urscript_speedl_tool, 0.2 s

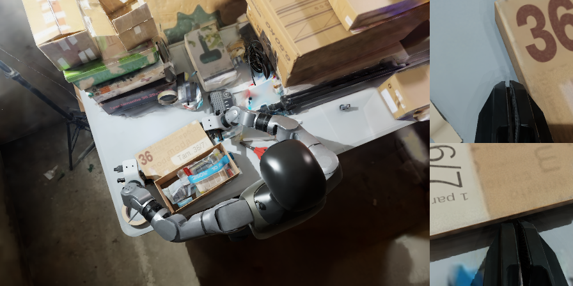R -27 1059 334, -64 76 -13, -27 -6 96, 3. L -279 1051 182, -10 81 58, 98 -1 18, 2. Camera 1072, 0 96 27, 100 0 0

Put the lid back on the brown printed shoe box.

speedl(in_tool([0.053, 0.003, -0.063, 0.03, 0.00, -0.02]), a=5) # right
rq_move(249) # right
speedl(in_tool([0.052, 0.004, -0.068, -0.01, 0.00, 0.01]), a=5) # left
rq_move(243) # left
